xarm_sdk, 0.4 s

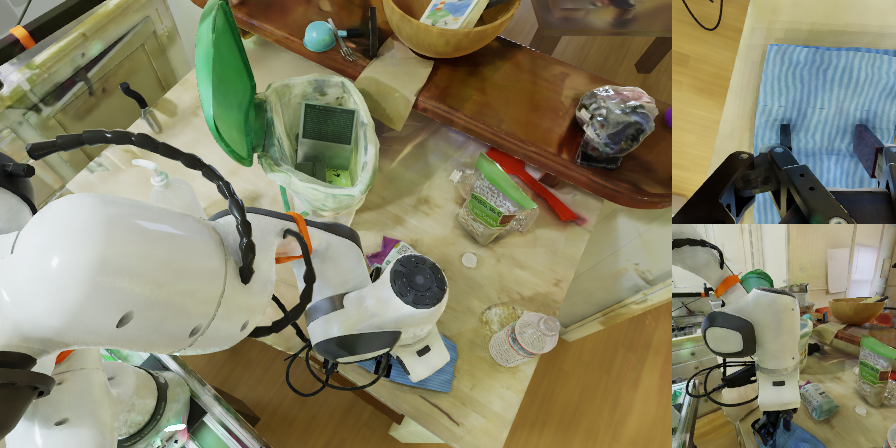R 360 -278 24, -2 -1 -100, 91 41 -2, 47. Camera 176 -306 840, 35 28 -89, 64 -77 1
arm.set_servo_cartesian([360.4, -277.7, 24.0, -178.6, -0.2, 114.2])
arm.set_gripper_position(474)

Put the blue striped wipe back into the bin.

arm.set_servo_cartesian([360.7, -281.6, 12.8, -180.0, 0.1, 114.8])
